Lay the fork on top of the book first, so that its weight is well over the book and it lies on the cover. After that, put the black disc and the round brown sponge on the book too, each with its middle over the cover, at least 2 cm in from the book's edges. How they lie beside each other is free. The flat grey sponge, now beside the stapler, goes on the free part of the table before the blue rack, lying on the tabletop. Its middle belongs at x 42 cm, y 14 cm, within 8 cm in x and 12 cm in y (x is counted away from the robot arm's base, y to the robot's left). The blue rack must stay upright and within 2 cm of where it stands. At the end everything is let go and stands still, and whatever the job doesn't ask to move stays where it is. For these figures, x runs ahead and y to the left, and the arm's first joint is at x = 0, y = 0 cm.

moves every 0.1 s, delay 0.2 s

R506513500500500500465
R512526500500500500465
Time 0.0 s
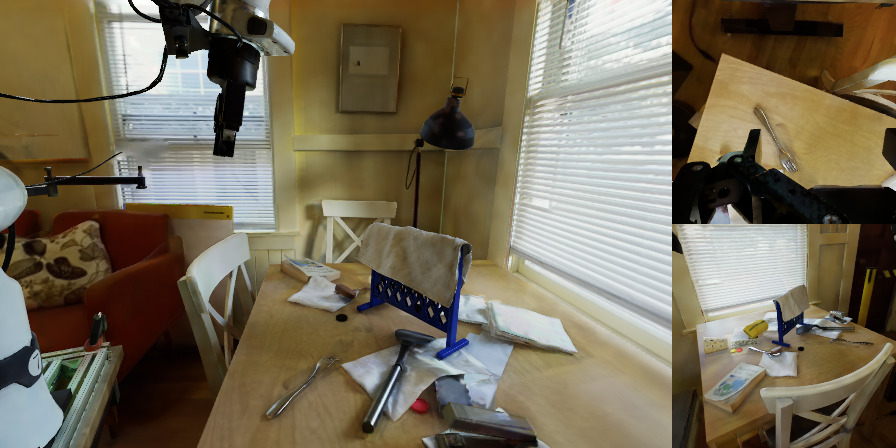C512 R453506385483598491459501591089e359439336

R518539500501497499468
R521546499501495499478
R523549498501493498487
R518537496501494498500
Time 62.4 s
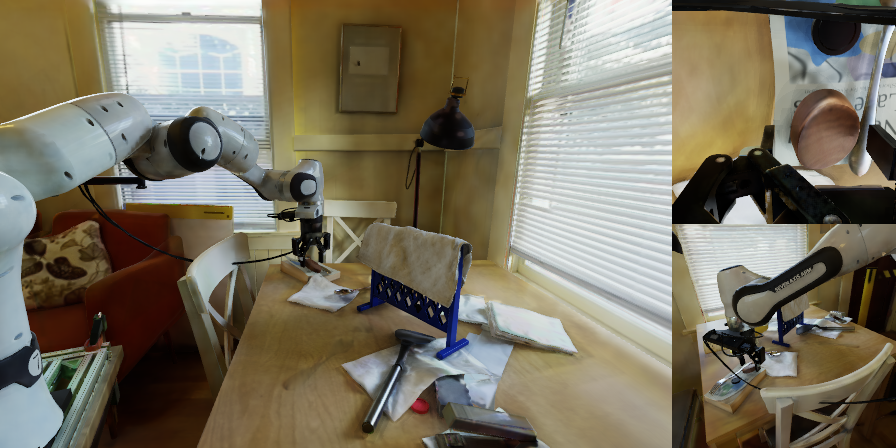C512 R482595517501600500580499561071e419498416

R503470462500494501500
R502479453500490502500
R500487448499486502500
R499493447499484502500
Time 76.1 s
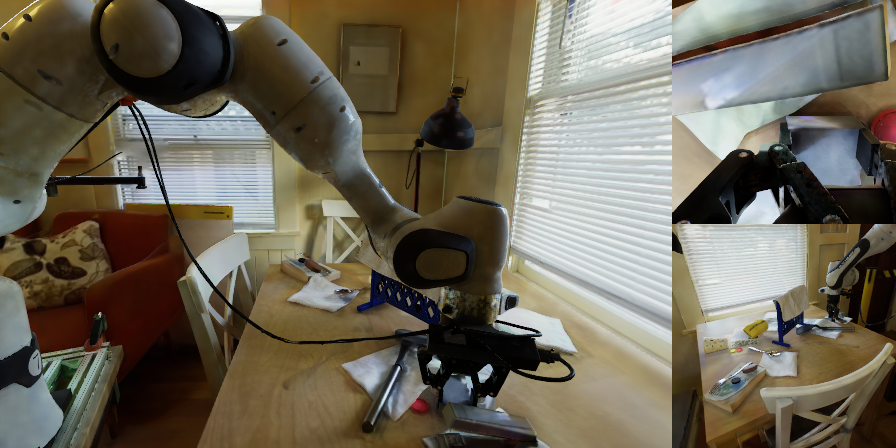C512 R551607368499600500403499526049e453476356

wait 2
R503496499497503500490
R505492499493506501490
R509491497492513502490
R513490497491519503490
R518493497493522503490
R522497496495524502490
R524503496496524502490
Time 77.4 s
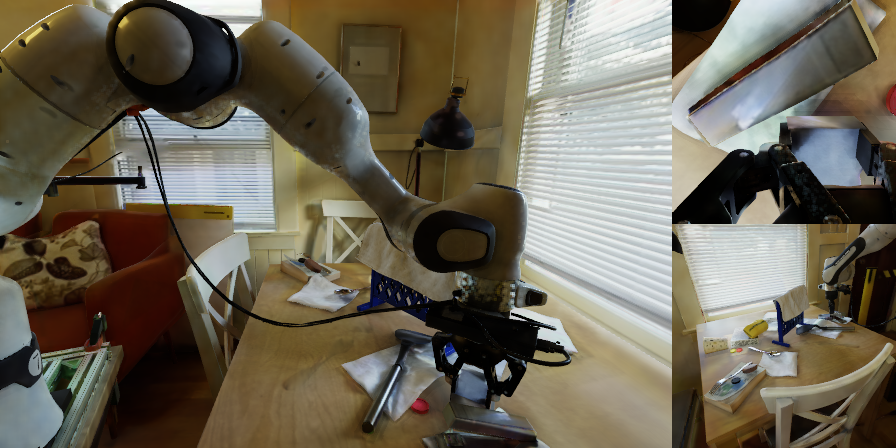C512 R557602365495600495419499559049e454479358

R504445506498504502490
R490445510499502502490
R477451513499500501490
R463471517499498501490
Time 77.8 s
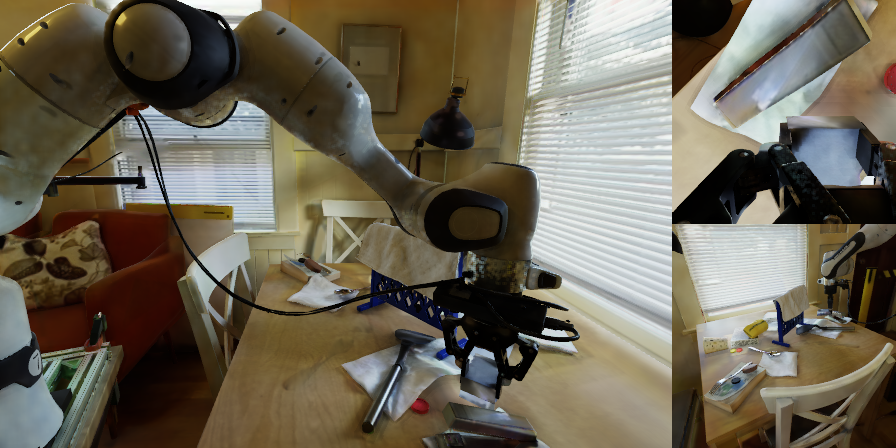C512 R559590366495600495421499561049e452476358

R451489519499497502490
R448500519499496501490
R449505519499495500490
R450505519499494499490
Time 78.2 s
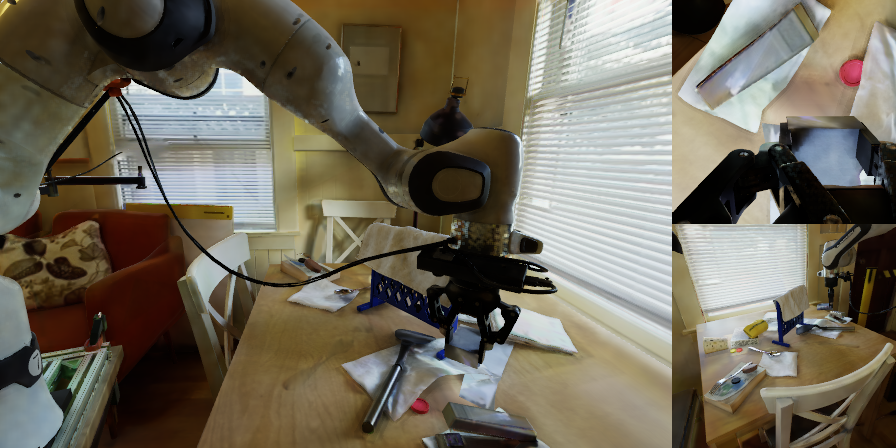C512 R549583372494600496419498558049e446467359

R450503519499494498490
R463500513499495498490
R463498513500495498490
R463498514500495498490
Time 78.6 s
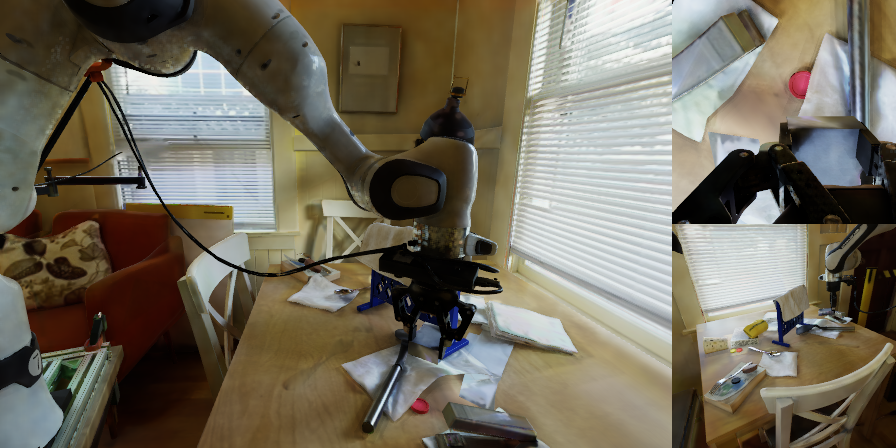C512 R536586379494600496416497554049e439460361

R459500516500494498490
R468499513499495498490
R467499514499494498490
R466499515500494498490
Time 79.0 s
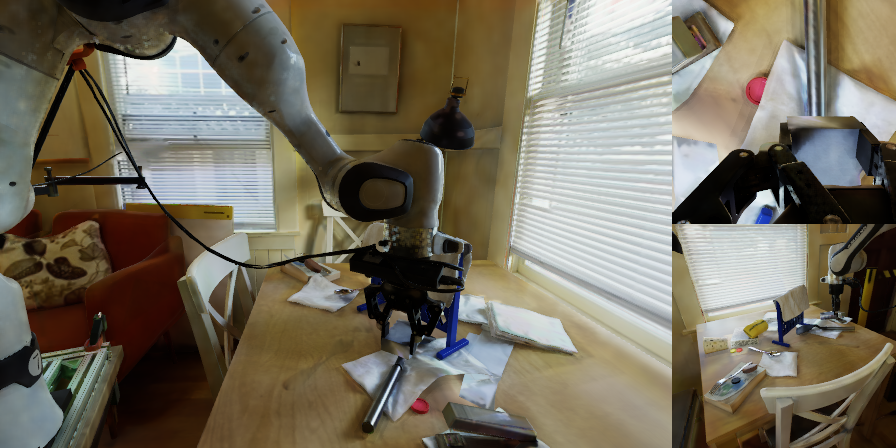C512 R525587383495600497413497550049e434455361

R461500517500494498490
R471499513500495498490
R469498514500495498490
R468498515500494497490
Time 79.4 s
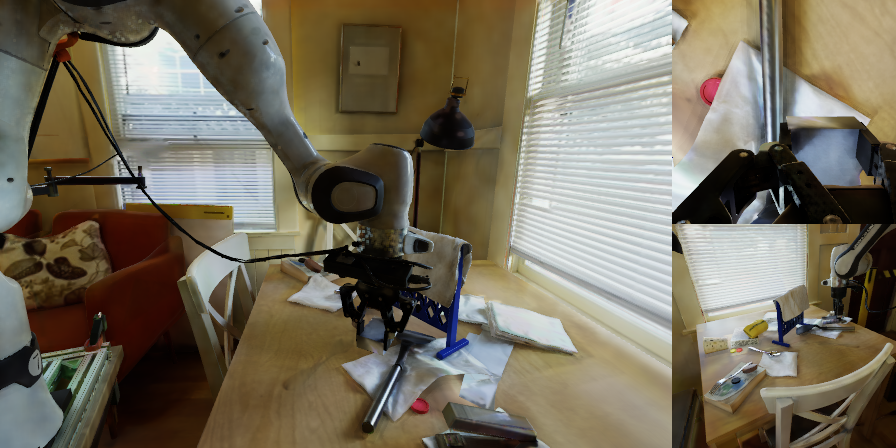C512 R514588388495600498411497545049e428451361

R463499518500494497490
R472498514500495497490
R470498515500495497490
R469498516500495497490
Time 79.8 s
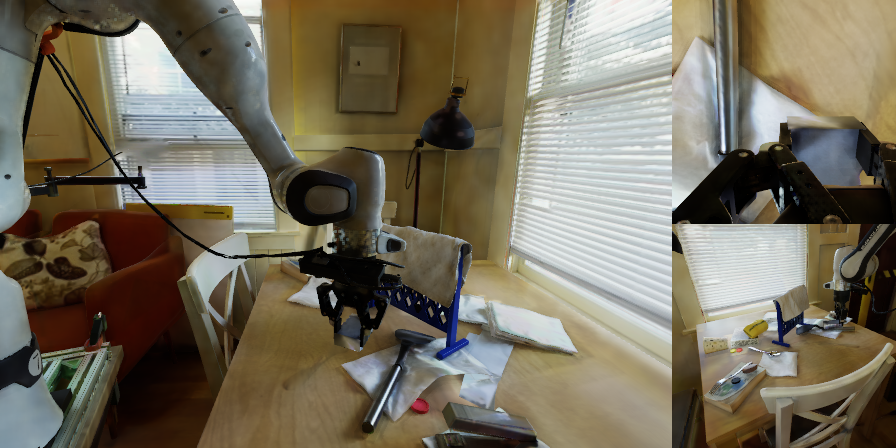C512 R504590392496600498408497540049e424448361

R464499519500494497490
R473498516500496498490
R472498517500496498490
R470498517500496497490
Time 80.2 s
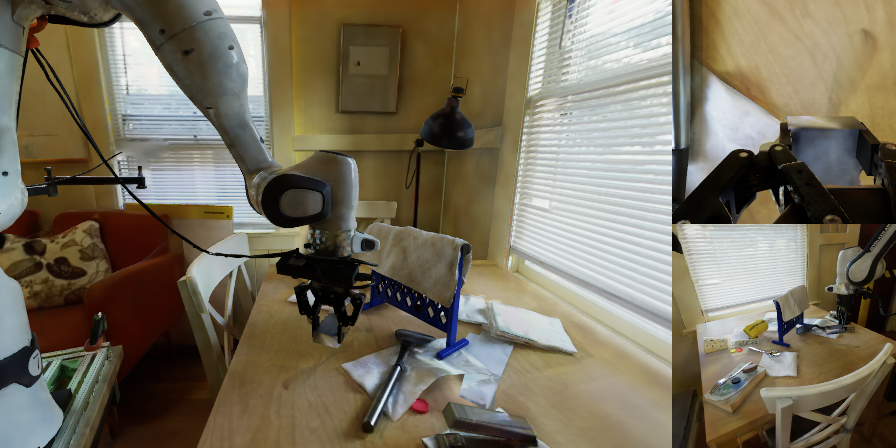C512 R493591397497600499406497534049e419445361

R465499520501495497490
R474498516500497497490
R473500517500497497490
R473503518500498497490
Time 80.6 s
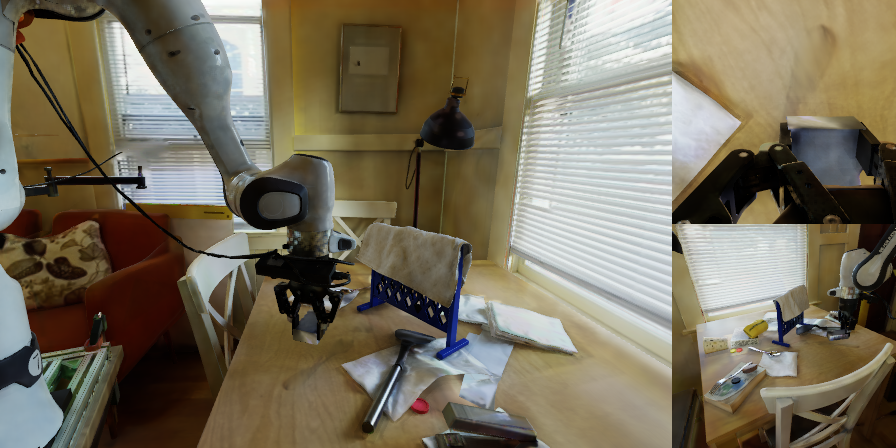C512 R483593402497600500404497529049e415444362

R471506519501498498490
R474513518
R480516515
R487517513
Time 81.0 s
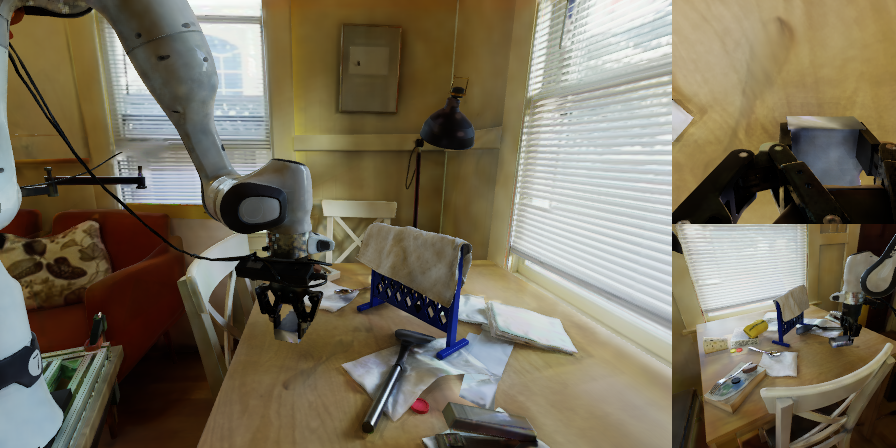C512 R473595406498600500403498525049e413443363

R493517512
R497515511
R501515511
R503513511
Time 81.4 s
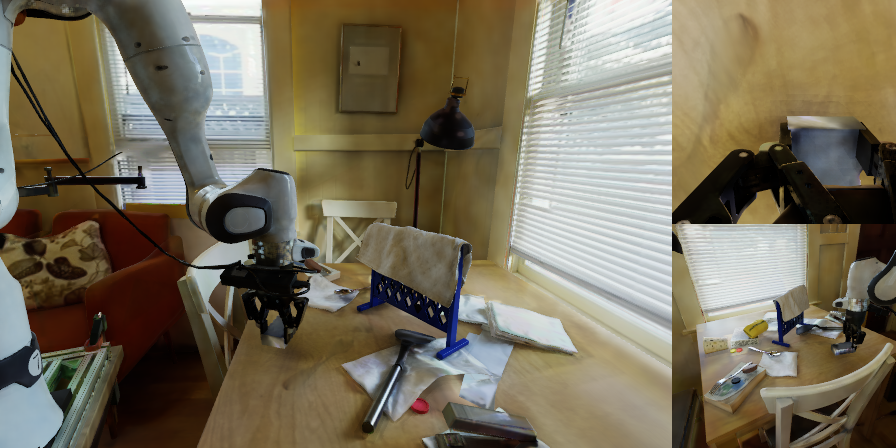C512 R468600407498600500403498525049e414444365

R504513510
R505512510
R505512510
R505512510
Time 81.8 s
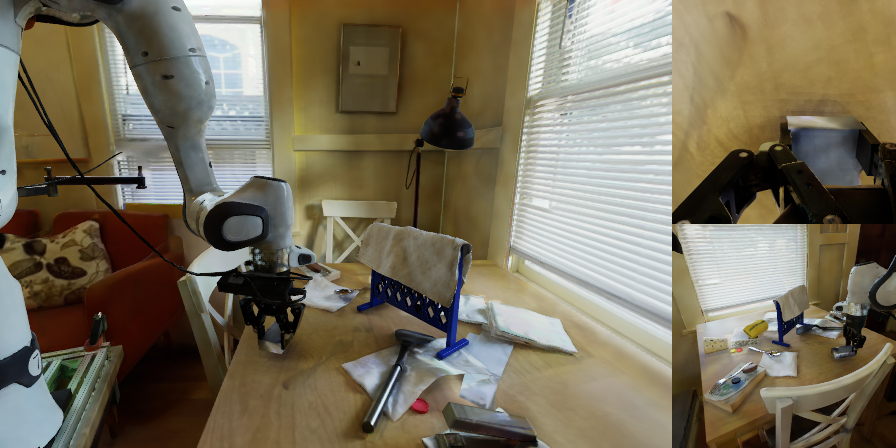C512 R466603408498600500403498525049e416445366

R506510509
R507507509
R508505508
R508503508
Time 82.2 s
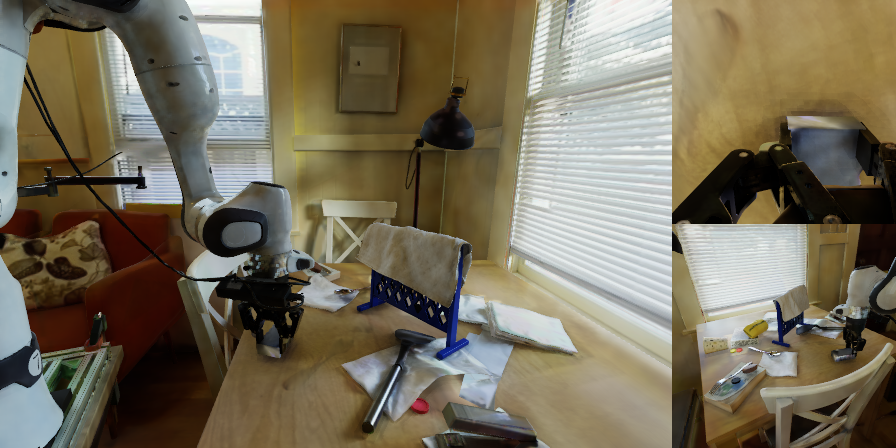C512 R465605408498600500403498525049e417446368

R509502509
R509502509
R508502508
R507502506
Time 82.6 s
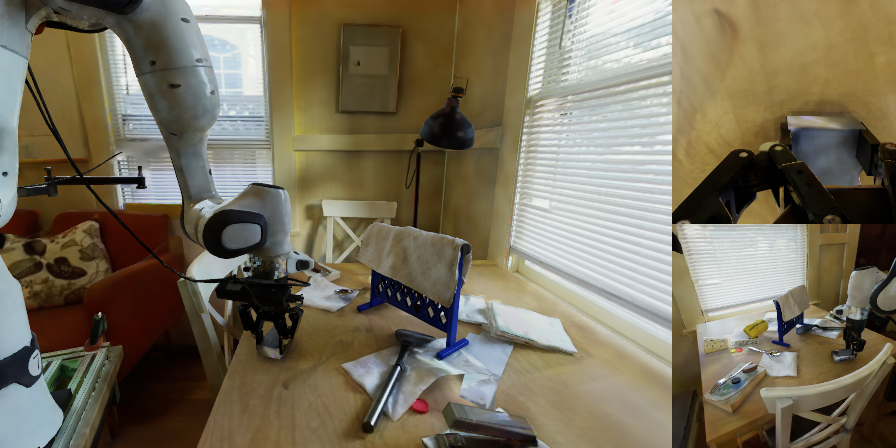C512 R466606409498600500403498526049e418447368

R505502503
R503502501
hold
hold
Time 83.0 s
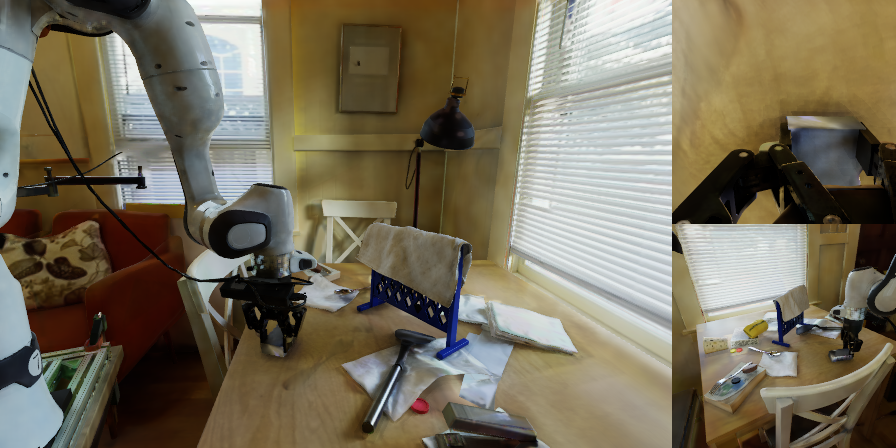C512 R468606410499600500403499526049e419447369

hold
R499498499
R499498499
R499498499
R499498499
R499498499
R499498499
R499498499
R499498499
R499498499
R499498499
R499499499
R499499499
R498499499
R498500498
R498500498499499500528
R498500499499499500528
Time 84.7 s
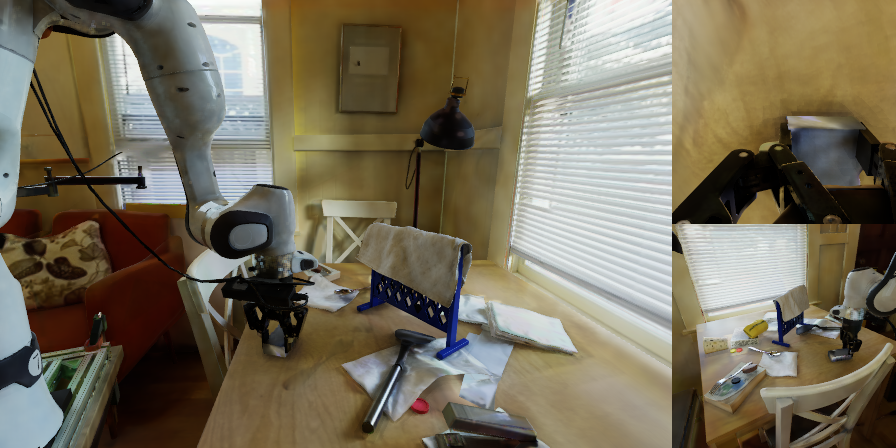C512 R468606410499600500403499526049e419447369

R499500499500500500528
R500500500500500500520
R500500500500500500512
hold
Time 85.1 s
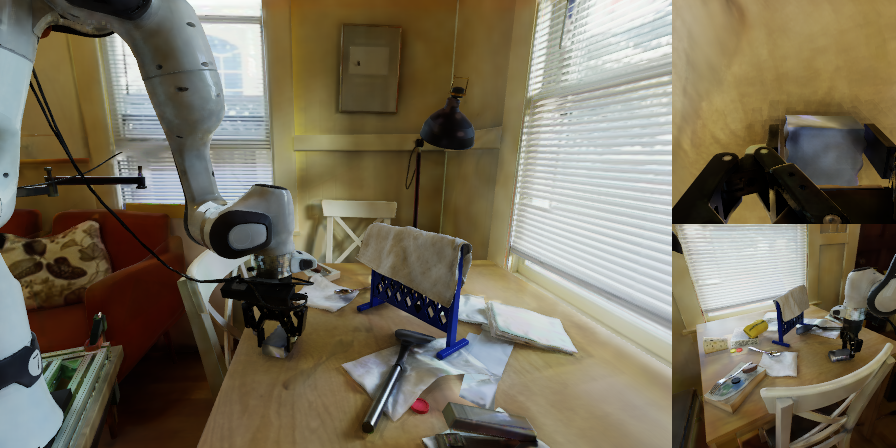C512 R468606410499600500403499525073e419447369

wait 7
R500491500
R500481500
R500464500
R499450500
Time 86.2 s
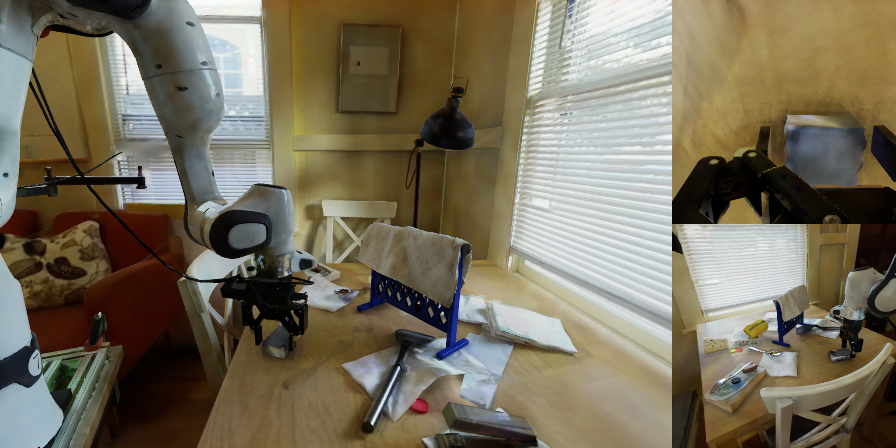C512 R468605410499600500403499525076e417446368

R498440500
R496435500
R495452499
R494472498
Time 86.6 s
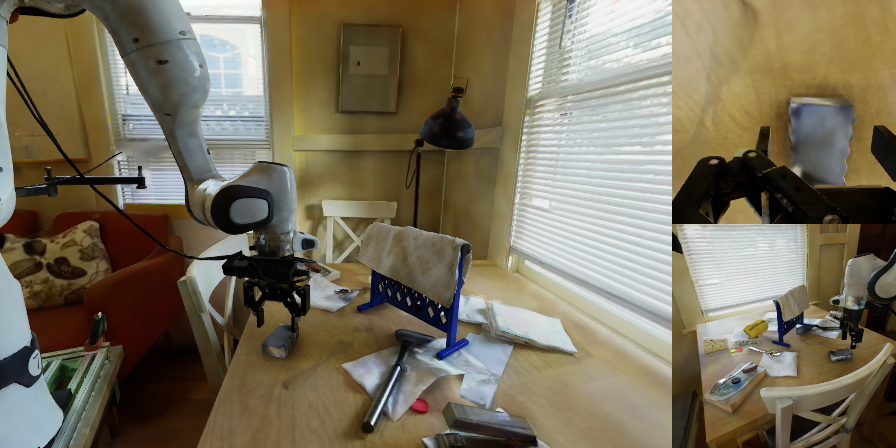C512 R469591411500600499404500526076e408441363

R494490497
R495500498
R497503500
R499502501
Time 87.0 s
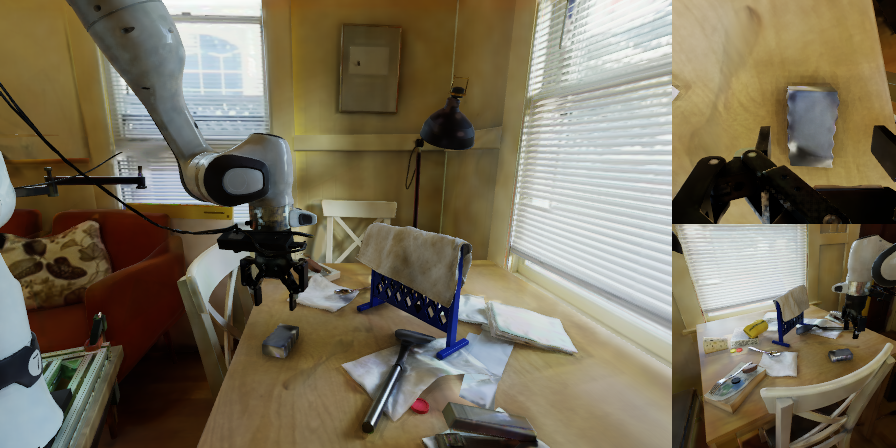C512 R468583410501600499404501526076e401438358

R501502501
R501501501
R501501501
R501501501
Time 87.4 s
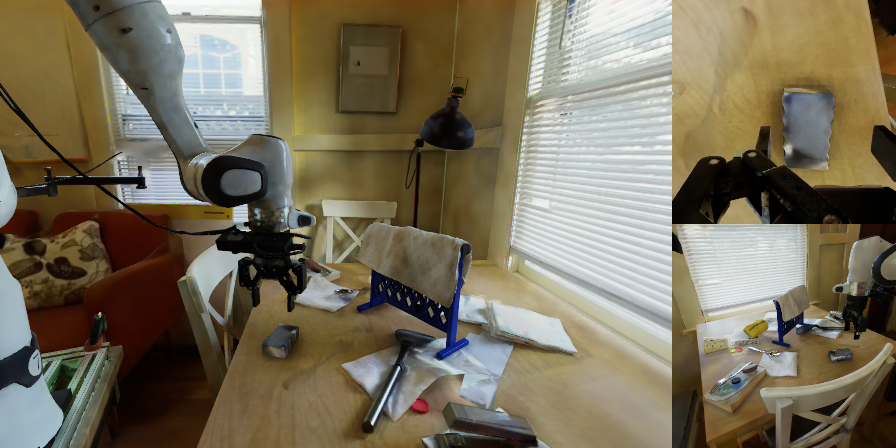C512 R467583410500600500403500525076e400438358

R501501501
R501501501
R501501501
R501501501
R502501501
R502500502
R502500502
R502500502
R502500501
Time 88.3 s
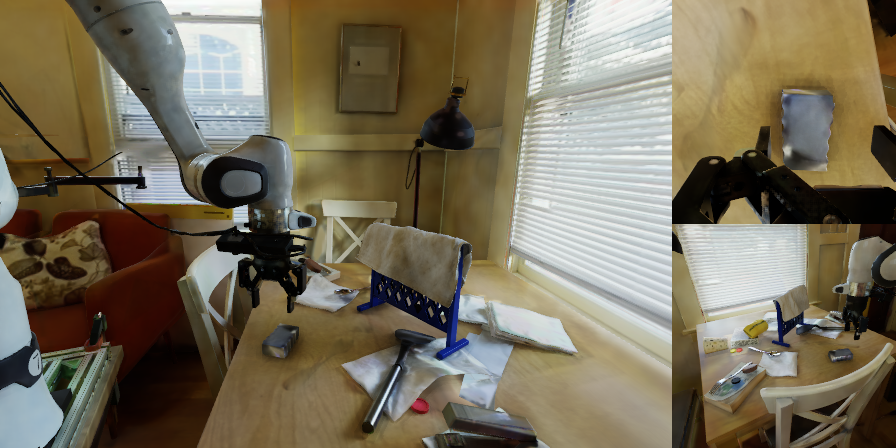C512 R467584410499600500403499525076e401438358

hold
hold
hold
hold
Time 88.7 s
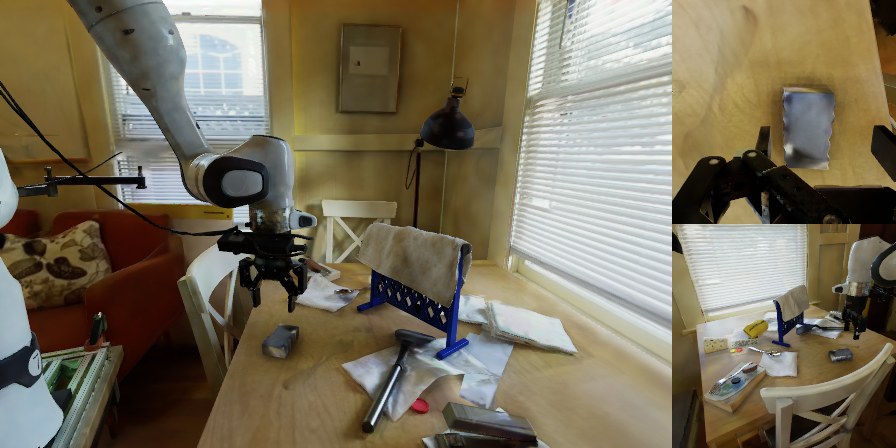C512 R468584410499600500403499525076e401438358

hold
hold
hold
hold
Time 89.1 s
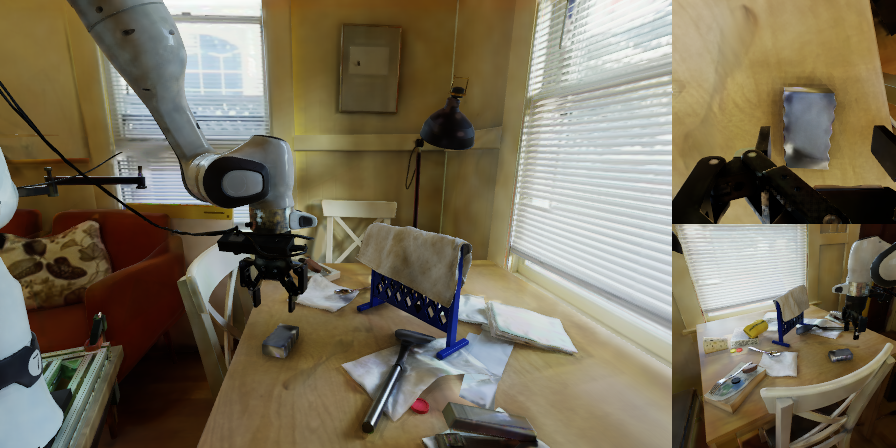C512 R468584410499600500403499525076e401438358

hold
hold
hold
hold
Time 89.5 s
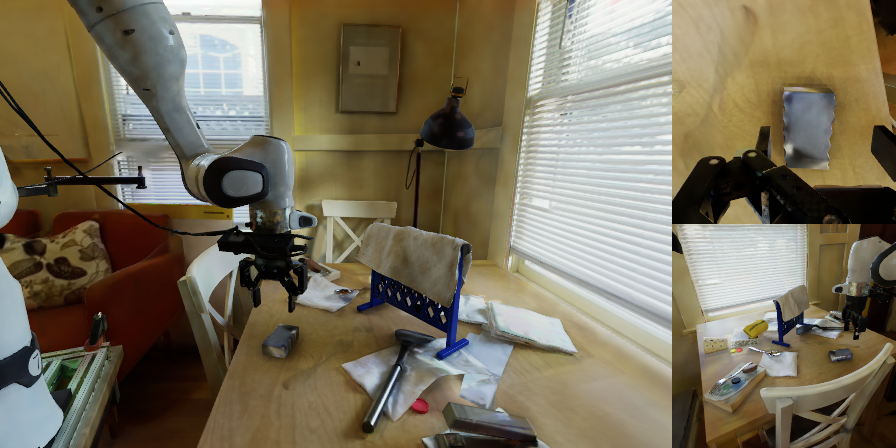C512 R468584410499600500403499525076e401438358

hold
hold
hold
hold
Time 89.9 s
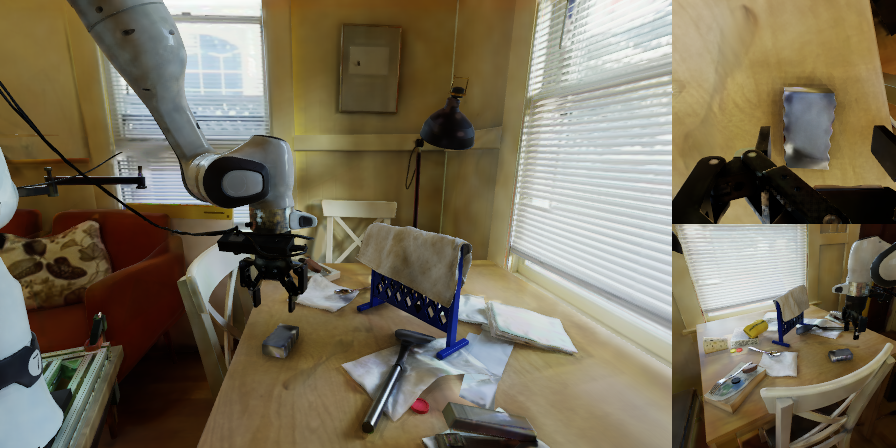C512 R468584410499600500403499525076e401438358

done
